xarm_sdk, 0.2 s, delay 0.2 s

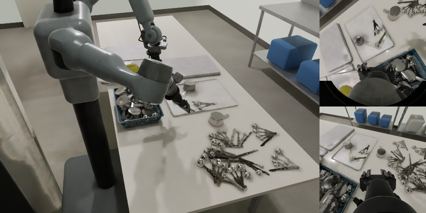R 479 -123 153, 48 21 -85, 39 -92 0, 49. L 421 190 171, 17 6 -98, -48 -87 -14, 89. Camera 110 -1009 928, 20 76 -62, 97 -26 -1
right.set_servo_cartesian([479.5, -123.3, 152.9, -180.0, -31.9, 23.2])
right.set_gripper_position(469)
left.set_servo_cartesian([420.9, 190.3, 171.4, -172.0, -6.5, -29.9])
left.set_gripper_position(843)

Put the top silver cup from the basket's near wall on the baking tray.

right.set_servo_cartesian([473.7, -151.0, 159.3, -179.7, -32.0, 19.6])
right.set_gripper_position(475)
left.set_servo_cartesian([298.1, 153.6, 171.2, -168.8, -3.1, -26.2])
left.set_gripper_position(850)
